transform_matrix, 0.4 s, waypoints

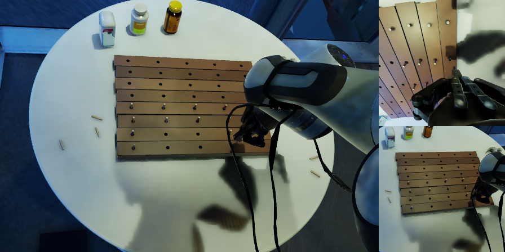R 507 -131 95, 0 24 -97, -100 5 2, 4. Camera 105 192 850, 48 -22 -85, -6 -98 21
matrix: -0.056 -0.998 -0.004 0.507 -0.969 0.053 0.242 -0.131 -0.241 0.017 -0.970 0.095; gripper: 0.004

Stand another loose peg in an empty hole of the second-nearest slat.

matrix: 0.089 -0.994 -0.058 0.537 -0.834 -0.106 0.541 -0.085 -0.544 0.000 -0.839 0.101; gripper: 0.000
